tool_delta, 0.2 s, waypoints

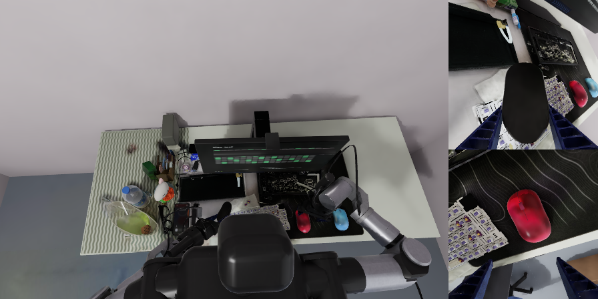R 350 1149 170, -9 99 -9, 94 6 -33, 77. L -33 1150 176, 63 48 61, 73 -64 -24, 53. Camera 1268, -2 92 40, 100 2 0

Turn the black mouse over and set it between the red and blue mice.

R504497489503499511501 L499517511491496484460
